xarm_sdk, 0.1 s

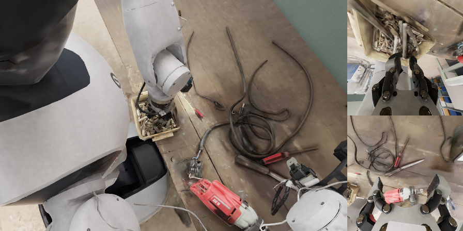R 460 -348 220, 55 14 -82, 26 -97 1, 120. L 202 0 82, -16 -6 -99, 32 -95 0, 18. Camera 145 -233 775, 14 30 -94, 91 -42 0
right.set_servo_cartesian([460.2, -347.8, 220.1, 179.3, -34.8, 15.6])
right.set_gripper_position(850)
left.set_servo_cartesian([201.9, 0.4, 82.3, 179.8, 9.8, 18.9])
left.set_gripper_position(130)

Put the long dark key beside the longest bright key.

left.set_servo_cartesian([199.9, 1.5, 76.4, 179.8, 9.8, 17.5])
left.set_gripper_position(131)
